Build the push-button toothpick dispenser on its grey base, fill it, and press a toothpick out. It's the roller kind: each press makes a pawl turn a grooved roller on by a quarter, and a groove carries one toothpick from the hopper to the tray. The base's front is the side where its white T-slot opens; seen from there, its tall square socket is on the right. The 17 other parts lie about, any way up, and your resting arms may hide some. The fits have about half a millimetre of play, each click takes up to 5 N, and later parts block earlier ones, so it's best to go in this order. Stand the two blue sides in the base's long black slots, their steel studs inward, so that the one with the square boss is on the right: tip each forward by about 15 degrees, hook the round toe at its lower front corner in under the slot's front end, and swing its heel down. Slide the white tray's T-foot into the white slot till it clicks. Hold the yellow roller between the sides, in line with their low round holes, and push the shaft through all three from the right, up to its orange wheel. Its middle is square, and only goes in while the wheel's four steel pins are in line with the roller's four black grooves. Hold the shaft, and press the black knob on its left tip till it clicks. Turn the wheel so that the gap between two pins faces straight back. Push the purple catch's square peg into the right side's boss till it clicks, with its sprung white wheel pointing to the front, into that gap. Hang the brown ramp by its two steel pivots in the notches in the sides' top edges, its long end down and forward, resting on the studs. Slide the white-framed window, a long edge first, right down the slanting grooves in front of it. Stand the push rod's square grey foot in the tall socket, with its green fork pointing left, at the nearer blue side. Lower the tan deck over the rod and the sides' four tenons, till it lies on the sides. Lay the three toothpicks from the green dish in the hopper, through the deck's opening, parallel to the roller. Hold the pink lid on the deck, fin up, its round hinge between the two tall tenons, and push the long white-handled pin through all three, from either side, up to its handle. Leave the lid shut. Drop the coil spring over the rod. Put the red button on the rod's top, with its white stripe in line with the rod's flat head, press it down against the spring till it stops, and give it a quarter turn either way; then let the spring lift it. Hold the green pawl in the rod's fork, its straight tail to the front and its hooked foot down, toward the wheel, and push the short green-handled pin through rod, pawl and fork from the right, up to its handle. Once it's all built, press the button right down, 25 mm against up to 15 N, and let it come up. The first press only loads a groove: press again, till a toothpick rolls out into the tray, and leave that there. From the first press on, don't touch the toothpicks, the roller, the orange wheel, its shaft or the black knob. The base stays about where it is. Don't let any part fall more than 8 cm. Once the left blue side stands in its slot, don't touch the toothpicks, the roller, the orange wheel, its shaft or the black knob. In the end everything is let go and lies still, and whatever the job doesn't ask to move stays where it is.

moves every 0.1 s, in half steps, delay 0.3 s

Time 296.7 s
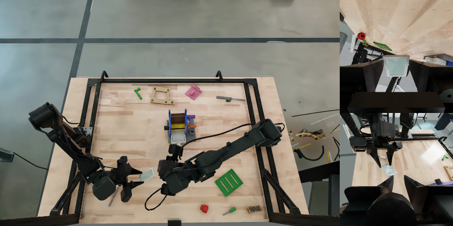C565 R495714285432570521519490598023 L477734278588547509474533591042

R505504505487514501500 L516486523492486485490
R505502505485516500500 L518486524492484485490
R505504505487514501500 L515488519493486488490
R505502505489514501500 L515488519493486488490
R505504505489514501500 L517490521492486485490
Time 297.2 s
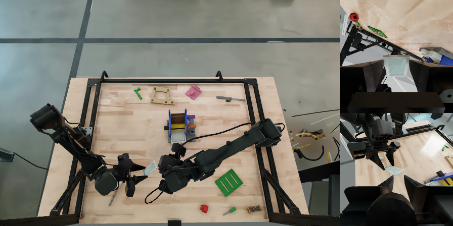C565 R496714287434572522532500595023 L481732283592536516469542585042

R504502507487516501500 L518490524492486485490
R502504507487514501500 L517490521493486488490
R503502505489512501500 L515492519495488490490
R503504503492510500500 L516496515496488491490
R503502503494510500500 L517496513496490491490
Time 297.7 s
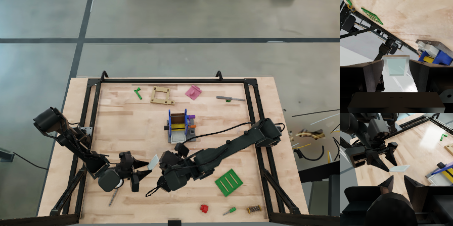C565 R497715288437574523545510589023 L486730288593527525464550579042

R501502504494508500500 L515496513496492493490
R501502502494506500500 L512496510495492495490
R501502502496506501500 L512496510497492495490
R502502501496506501500 L510496507496494493490
R501500502496506501500 L510496507496494493490
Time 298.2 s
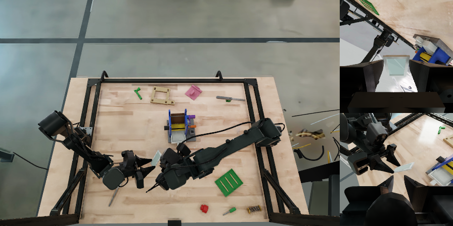C565 R498716289439575524552516584023 L489730292592523532461554574042

L509496507499496496490
R501504504494508500500 L505496504
R502504507489514501500 L502496501
R504506509487518501500 L500496500
R503506505490516499500 L502496499
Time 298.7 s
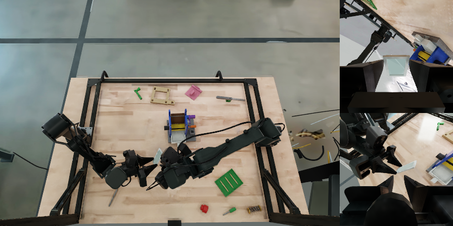C565 R498716290439576524556519581023 L491730294591520536460557571042

R501506504492512500500 L502496501
R498508506493512502500 L502496499
R498510506493512502500
R498508506492512500500
R498510508492512500500
